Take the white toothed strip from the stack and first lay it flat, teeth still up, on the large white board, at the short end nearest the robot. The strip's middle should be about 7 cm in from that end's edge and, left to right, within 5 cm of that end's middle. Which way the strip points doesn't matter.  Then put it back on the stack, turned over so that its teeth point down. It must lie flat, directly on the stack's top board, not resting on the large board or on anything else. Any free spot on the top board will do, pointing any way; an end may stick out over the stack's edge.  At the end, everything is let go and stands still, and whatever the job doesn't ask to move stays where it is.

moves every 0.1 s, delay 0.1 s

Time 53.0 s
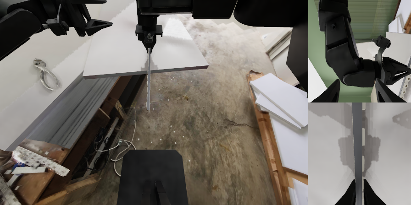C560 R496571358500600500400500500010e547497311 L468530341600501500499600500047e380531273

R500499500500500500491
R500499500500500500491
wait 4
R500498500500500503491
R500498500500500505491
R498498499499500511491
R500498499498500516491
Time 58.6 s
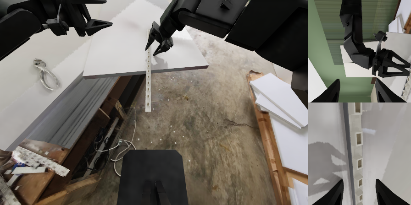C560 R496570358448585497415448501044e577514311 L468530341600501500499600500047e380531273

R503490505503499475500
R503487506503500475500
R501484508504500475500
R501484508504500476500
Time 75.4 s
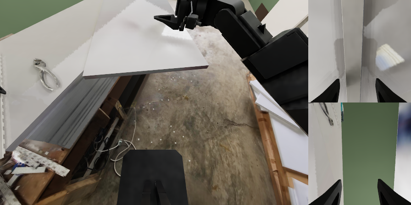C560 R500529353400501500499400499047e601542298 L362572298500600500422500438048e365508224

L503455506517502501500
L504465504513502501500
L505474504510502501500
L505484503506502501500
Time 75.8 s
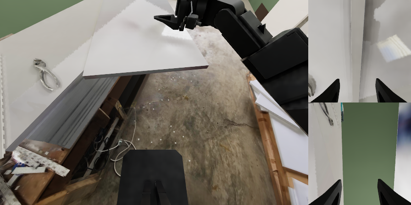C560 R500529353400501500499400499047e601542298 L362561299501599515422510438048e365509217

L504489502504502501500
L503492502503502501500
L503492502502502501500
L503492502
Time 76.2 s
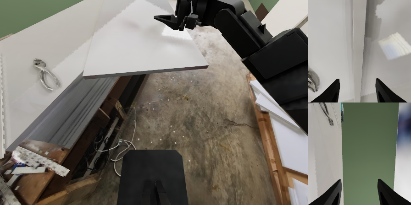C560 R500529353400501500499400499047e601542298 L362560299501599516422510439048e365509215

L503492503
L502494502
L501496501
L500498500
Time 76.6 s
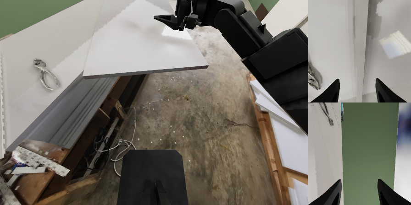C560 R500529353400501500499400499047e601542298 L363559300500598518421511440048e365509215

hold
hold
hold
hold
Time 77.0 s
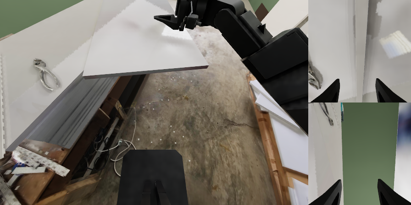C560 R500529353400501500499400499047e601542298 L363559300500598518421511440048e365509215

hold
hold
hold
hold
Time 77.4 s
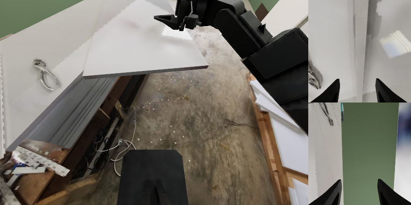C560 R500529353400501500499400499047e601542298 L363559300500598518421511440048e365509215

hold
hold
hold
hold
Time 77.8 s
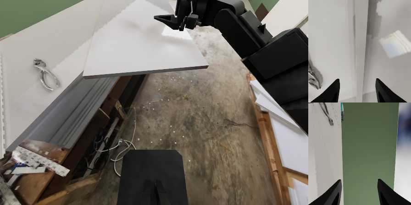C560 R500529353400501500499400499047e601542298 L363559300500598518421511440048e365509215

done
